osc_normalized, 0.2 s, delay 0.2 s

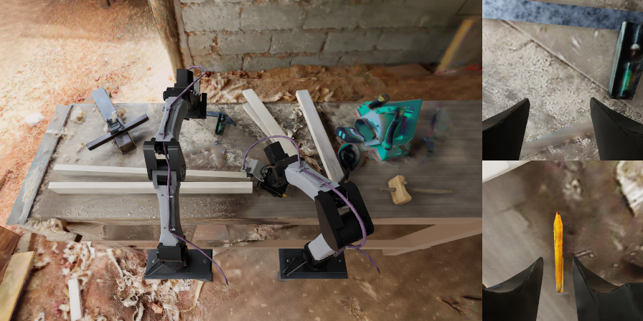R 252 -111 17, 10 25 -96, 92 -38 0, 30. L 552 205 87, 49 -5 -87, -5 -100 3, 62. Camera -98 6 953, 46 1 -89, 0 -100 -1

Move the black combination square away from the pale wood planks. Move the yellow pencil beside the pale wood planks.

[-0.001, -0.003, -0.002, 0.000, 0.000, 0.000, 0.30, -0.037, 0.171, 0.043, 0.000, 0.011, 0.056, -0.42]
